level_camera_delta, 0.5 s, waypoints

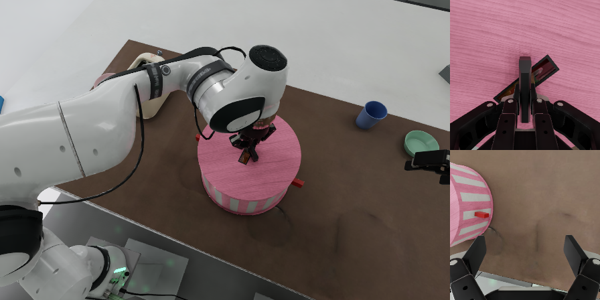R 435 510 188, -16 94 29, 93 24 -29, 87. L 71 653 326, 0 100 0, 93 0 38, 15. Camera 859, -1 90 43, 100 1 0

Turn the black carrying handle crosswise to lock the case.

R500500500500500500499 L501500500499451498485
